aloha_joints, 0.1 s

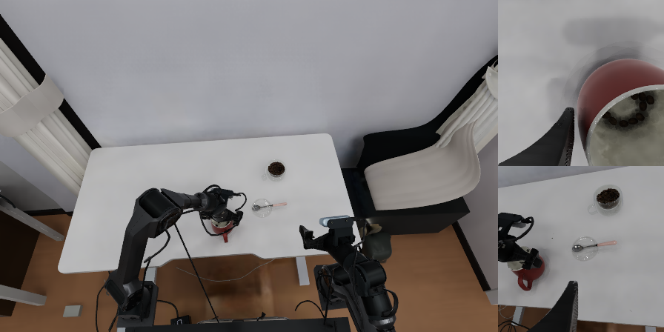R joints 8 6 -19 8 54 8, 126 -257 326, 75 26 -61, 13 -96 -25, 94. L joints -44 127 -65 15 26 -43, 282 44 74, 14 -5 -99, -28 -96 1, 99. Camera -163 -49 1139, 54 -2 -84, -7 -100 -2
[-0.760, 2.213, -1.137, 0.269, 0.445, -0.748, 0.99, 0.145, 0.103, -0.326, 0.147, 0.947, 0.144, 0.94]

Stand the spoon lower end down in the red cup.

[-0.755, 2.082, -1.099, 0.193, 0.551, -0.685, 1.00, 0.215, 0.196, -0.259, 0.275, 0.775, 0.233, 0.90]
